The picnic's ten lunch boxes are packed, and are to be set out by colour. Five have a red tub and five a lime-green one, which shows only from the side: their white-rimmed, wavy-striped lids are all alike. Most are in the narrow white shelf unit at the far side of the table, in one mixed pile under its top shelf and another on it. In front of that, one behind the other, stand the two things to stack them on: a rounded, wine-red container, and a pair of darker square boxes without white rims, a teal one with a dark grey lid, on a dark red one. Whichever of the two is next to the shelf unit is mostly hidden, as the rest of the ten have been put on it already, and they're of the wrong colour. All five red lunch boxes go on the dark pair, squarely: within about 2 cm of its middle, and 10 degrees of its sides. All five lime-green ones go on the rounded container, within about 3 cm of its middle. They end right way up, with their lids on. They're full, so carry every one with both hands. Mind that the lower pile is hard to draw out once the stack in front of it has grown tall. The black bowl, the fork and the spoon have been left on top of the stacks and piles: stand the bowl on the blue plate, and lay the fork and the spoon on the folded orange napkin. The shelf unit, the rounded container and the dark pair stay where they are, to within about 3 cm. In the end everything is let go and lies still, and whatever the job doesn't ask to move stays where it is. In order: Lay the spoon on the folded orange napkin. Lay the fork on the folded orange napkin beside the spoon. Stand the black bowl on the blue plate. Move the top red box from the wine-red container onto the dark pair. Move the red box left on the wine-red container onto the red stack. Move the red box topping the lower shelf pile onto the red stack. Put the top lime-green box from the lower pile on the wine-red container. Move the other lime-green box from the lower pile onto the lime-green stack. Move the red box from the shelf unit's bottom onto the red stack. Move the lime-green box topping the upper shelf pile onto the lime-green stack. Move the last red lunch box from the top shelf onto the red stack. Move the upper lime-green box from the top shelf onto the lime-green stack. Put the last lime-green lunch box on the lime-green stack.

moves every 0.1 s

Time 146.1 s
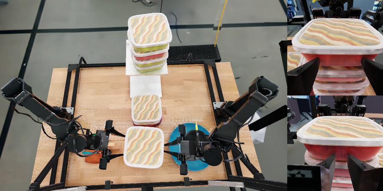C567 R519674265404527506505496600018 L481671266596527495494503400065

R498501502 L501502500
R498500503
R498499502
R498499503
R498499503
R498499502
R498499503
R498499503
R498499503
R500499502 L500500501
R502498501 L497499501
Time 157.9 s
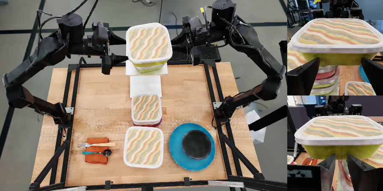C567 R523620351404526490491503600018 L485618345596527512513500401065

R497501484 L502503486500502500500
R497501485 L502503486
R497501485499500500500 L502503487
R497501485 L502504487499501501500
R497502489500501500500 L502504490
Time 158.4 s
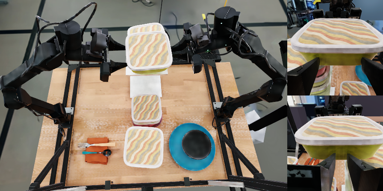C567 R522620344404527492492503600018 L485618338596526510511500401065

R496502488 L502503490500501501500
R497501487 L502504489
R497502485500501500500 L502504488500501500500
R497501485 L502504488499502500500
R496501485499501499500 L502504487
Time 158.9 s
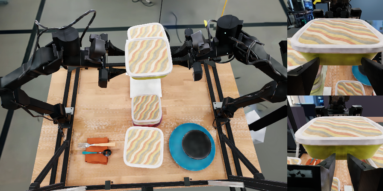C567 R522619337404526494494502600018 L485618332596526508508500400065

R497501485 L502503487
R497501485500501500500 L502504487500501501500
R497504486 L502507488
R496508487 L502510489
R497508487500501500500 L502510489500501501500
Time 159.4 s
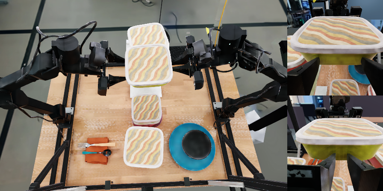C567 R523620329403526496496501600018 L485620326596527506507500400065

R497507487 L501510490
R497511491 L501513493
R497516495 L502515496
R498518496 L502515498
R498517497 L501515498499501500500
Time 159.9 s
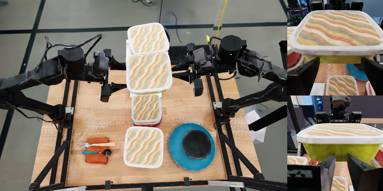C567 R523625326403524497497500600018 L486627323596529505505500400065

R498517497 L501515498
R498515496 L501513498
R498515497 L502513498
R498516498 L501513499
R498517499500501499500 L501515500
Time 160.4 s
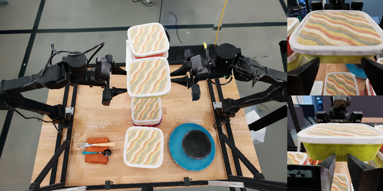C567 R523632324403525497497500600018 L486635322596529504505499400065

R498516498 L501515499
R499516498 L501514499
R499517498 L501514499
R499517498 L501515499
R498513498 L501510500
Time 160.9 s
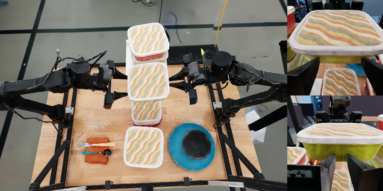C567 R523639324403525498498500600018 L486642321596529504505499400065

R498513498 L501510500
R499514498 L501511499
R499517498 L501514499
R498517498 L501514499
R499517499 L500514500
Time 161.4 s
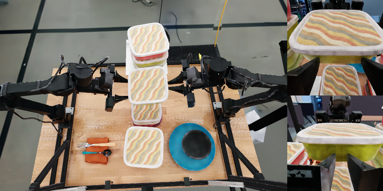C567 R523646323403525498498500600018 L485649320596529504505499400065

R499517499 L500514499
R499516498 L501513500
R499512498 L501509499
R499512498 L501508500
R499514498 L501510500
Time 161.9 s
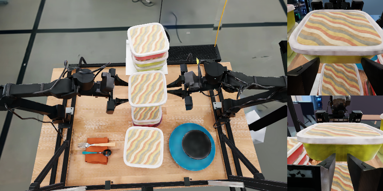C567 R522653323403526498498500600018 L485656320595530504505499400065

R499516498 L501512499
R499516498 L501513499
R499516498 L501512500
R498516497 L501512499
R498516498 L501511499
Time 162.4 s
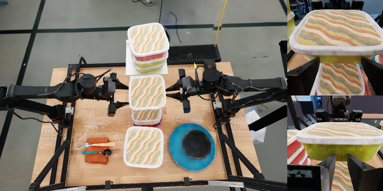C567 R522660322404527498498500600018 L485663319595530504505499400065

R499512498 L501508500500500499500
R499512498 L501508500
R499514498 L501510499
R499516498 L501512499
R499516498 L502512499
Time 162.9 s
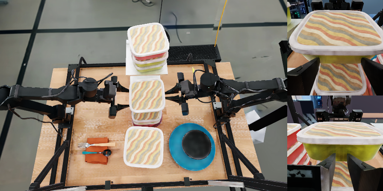C567 R522667321404527498498500600018 L485670318595530504504500400065

R499516498 L501512499
R499516498 L501512499
R499515498 L501511500
R499511499 L501507500
R499511499 L502507499
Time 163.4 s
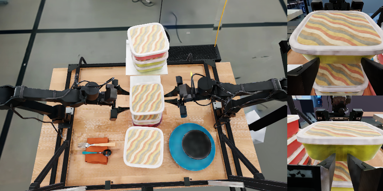C567 R522675321404527498498500600018 L485677318595530504504500400065

R499514498500501500500 L502509499501501498500
R499516498 L501512499
R499515498 L501511500
R499513498 L502510500
R499512498 L502509499
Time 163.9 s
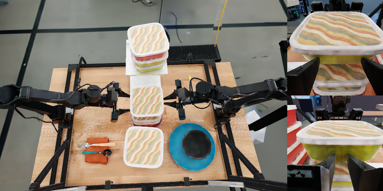C567 R522682320404528499499500600018 L485684317596529503503500400065

R499510498 L501507499
R499509498 L501506499
R499506499 L501505500
R499507499 L501505500
R499506499 L501504500
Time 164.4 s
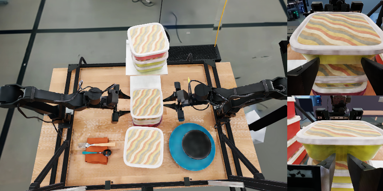C567 R522686319404528499499500600018 L485688317596529503503500400065

R499506499 L501504500
R499506499 L501503500
R499505499 L501503501
R500504500 L502502501
R500504500 L502501500
